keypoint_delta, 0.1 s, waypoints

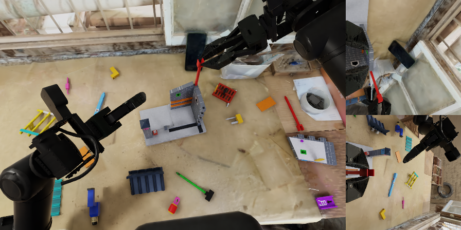R 89 445 363, -84 49 -22, -25 0 97, 13. L -91 484 267, 54 41 74, 62 -78 -3, 30. Camera 718, 0 91 40, 100 0 0

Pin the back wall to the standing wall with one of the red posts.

R501519500498502514505502489 L500500500504498499498504500
